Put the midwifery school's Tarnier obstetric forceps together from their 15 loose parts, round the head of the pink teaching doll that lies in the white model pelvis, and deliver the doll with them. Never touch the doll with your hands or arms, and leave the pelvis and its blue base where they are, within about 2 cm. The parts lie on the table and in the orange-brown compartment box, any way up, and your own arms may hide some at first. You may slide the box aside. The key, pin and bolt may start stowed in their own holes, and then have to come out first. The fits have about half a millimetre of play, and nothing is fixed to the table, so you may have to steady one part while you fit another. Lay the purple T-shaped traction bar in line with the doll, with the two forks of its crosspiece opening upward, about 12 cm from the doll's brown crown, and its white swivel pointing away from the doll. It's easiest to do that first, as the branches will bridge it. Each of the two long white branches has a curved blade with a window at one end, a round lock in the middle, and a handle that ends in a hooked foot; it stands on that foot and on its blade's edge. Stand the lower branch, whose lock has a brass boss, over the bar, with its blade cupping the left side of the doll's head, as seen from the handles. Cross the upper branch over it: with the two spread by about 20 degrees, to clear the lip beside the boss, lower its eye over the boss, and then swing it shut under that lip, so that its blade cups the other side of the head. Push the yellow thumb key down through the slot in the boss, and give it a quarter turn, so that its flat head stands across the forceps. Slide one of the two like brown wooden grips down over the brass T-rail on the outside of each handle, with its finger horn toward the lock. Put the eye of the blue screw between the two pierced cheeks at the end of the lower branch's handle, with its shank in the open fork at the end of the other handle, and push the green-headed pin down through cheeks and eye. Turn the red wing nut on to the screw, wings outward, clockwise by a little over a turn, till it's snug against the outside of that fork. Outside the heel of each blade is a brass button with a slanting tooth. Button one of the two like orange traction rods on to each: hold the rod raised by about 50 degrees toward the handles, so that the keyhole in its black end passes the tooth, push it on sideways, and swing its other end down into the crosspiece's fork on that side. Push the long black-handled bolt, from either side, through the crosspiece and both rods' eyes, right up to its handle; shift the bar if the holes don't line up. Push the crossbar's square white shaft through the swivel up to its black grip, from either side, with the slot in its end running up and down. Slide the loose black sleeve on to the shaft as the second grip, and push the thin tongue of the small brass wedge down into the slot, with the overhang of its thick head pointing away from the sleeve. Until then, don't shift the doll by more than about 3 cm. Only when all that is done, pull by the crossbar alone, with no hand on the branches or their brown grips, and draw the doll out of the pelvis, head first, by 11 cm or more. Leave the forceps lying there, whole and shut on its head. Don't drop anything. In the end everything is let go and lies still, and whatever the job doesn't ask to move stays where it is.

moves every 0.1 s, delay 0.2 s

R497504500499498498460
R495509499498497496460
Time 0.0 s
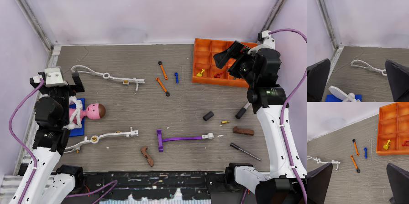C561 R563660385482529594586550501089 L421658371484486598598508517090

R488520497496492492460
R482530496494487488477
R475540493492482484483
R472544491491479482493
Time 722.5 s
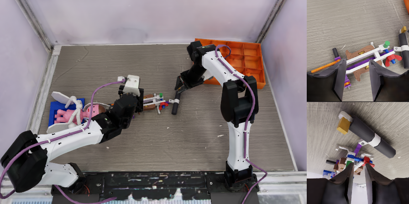C561 R526723388475597501550514415020 L482697371521531593598497479037

R497500494502485495500 L467514489496504504500
R497500494502485495500 L470514487497505503500
R497500494502484495500 L471518484497506503500
R498499493503482494500 L465525479496506504500
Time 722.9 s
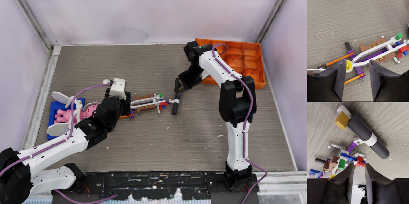C561 R526723386478598500562514423020 L470698367523532592597498476037

R498499495503485495500 L473519484496505504500
R498499494502485495500 L477520483497506503500
R499499494502484495500 L480526481497507504500
R499499495502484495500 L476533478496507504500
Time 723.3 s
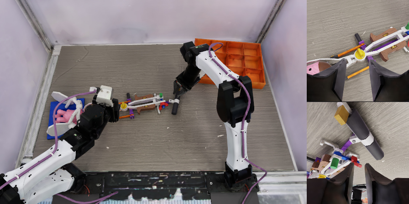C561 R525724384482598499572513432020 L460701362526531592596498473037

R499499495502485495500 L479528481497506504500
R498499493502482494500 L490518489497505503500
R499499492503477493500 L498515494496504503500
R499499490503473493500 L502514497495503503500
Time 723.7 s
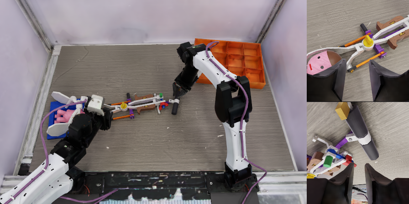C561 R524724383485599498581511442020 L452706356529528592595500470037

R500499490502471492500 L501514498494502503500
R501499491502471492500 L500513499495501503500
R502500492502471491500 L500512499495501503500
R503504493501477493500 L499510500496501502500
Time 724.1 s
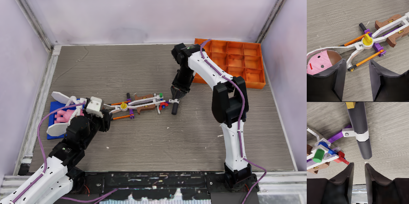C561 R523724380490599498592508461020 L453706355531529591595500468037

R503506495501484495500 L499506500
R503507498501490496500
R503509499501493497500
R502511499501494497500
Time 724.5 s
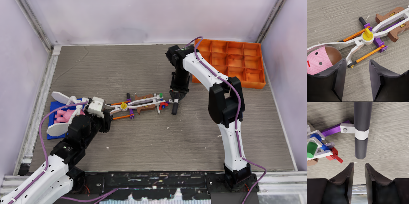C561 R523725378495600497598504481020 L453710355531534589594501467037

R500511499501495497500
R499508501501496498500
R498506501501497498500
R499505501501497498500
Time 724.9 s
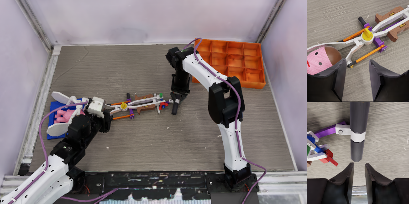C561 R524727377497600497599502484020 L453710355531534589594501467037

R499504501501498498500
R499504500
R499504500
R499503500
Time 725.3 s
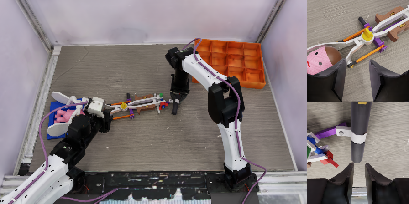C561 R524728377497600497599502484020 L453710355531534589594501467037

R500503500
hold
hold
hold
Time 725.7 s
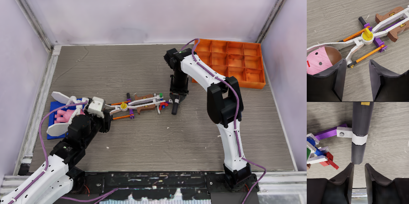C561 R524729377499600497599501486020 L453710355531534589594501467037

hold
hold
R500499500500500500515
R500499500500500500515
R500499500500500500511
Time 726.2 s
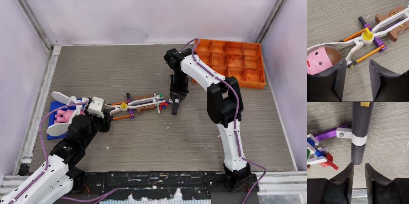C561 R524729377499600498599501486023 L453710355531534589594501467037

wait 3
R499506501499503500500
R498513501499507500500
R498513501499507500500
R498516500499508500500
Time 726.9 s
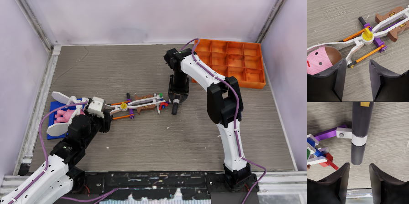C561 R524730377499600497599501486034 L453710355531534589594501467037

R497515501499508500500
R498512502499507500500
R498512502499505500500
R499511501500504500500
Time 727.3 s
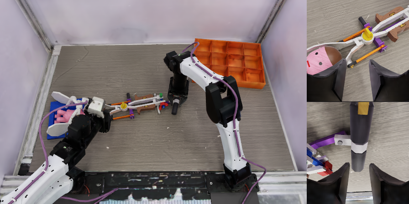C561 R523734377500600496598500481034 L453710355531534589594501467037

R499509500500504500500
R499510500500503500500
R499509501500503501500
R499509500
